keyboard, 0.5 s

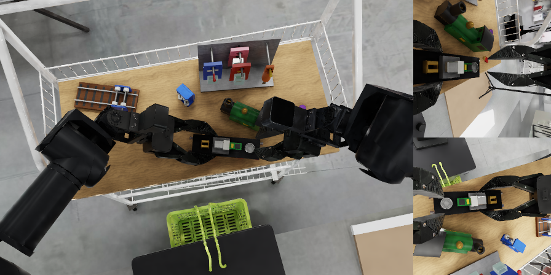R 117 852 189, -49 87 6, 16 2 99, 27. L 16 899 194, 86 50 -8, -9 -1 -100, 48. Camera 979, 0 97 23, 100 0 0

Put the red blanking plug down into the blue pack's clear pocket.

R> d61 f20 w2 e9 l2 L> x43
